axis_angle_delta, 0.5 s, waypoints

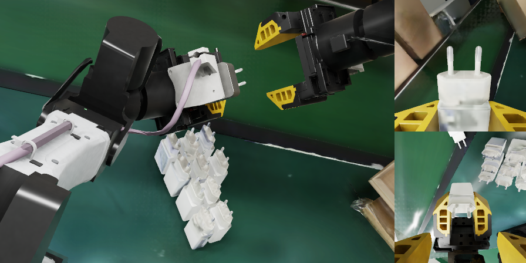R 272 -32 265, 21 49 -85, -79 -42 -44, 55. L 288 21 188, 55 -81 -21, -79 -43 -43, 34. Camera -173 159 704, 58 -18 -79, 6 -96 27

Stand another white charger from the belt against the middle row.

right position: 0.4 1.2 -1.7; rotation: 0.77 0.47 0.43 6.9; gripper: 5.6
left position: 0.0 0.0 0.2; rotation: -0.15 -0.95 0.26 0.4; gripper: 0.0
